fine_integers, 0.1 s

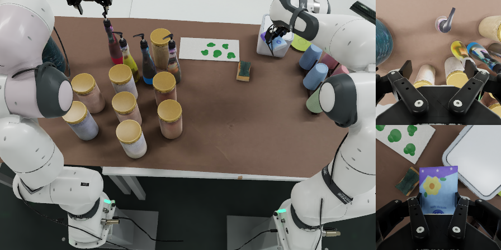R 674 -307 165, 13 14 -98, 55 -84 -5, 56. L 614 396 330, 2 1 -100, 6 -100 -1, 87. Camera -196 18 1077, 44 2 -90, 5 -100 0
67408,-30660,16544,-29084,-8612,-2504,5563,61360,39602,33000,-31293,-862,-339,8748

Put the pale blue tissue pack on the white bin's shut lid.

72245,-33186,18743,-29956,-7673,-2450,3533,61361,39602,33002,-31293,-862,-340,8750
